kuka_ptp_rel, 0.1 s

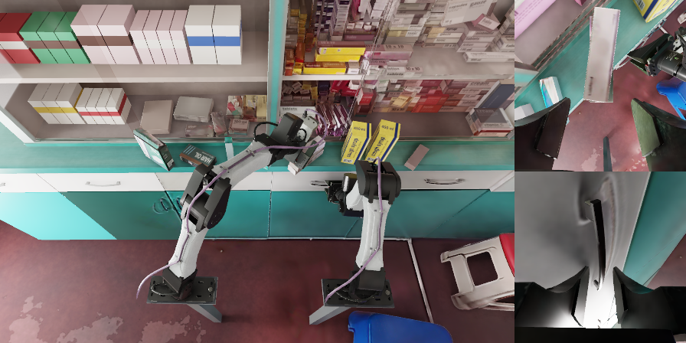R joints -4 141 48 52 -4 87, 451 -254 83, 75 2 -66, -66 -1 -75, 32. L joints -39 124 103 -22 4 4, 442 -96 331, 54 -51 -67, -70 -72 -1, 83. Camera -165 26 1185, 53 2 -85, 2 -100 -1

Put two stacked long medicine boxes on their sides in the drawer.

R: PTP_REL {A1 -0.02, A2 -0.03, A3 0.04, A4 -0.08, A5 -0.01, A6 -0.01}
R: GRIP(31.2)
L: GRIP(81.8)
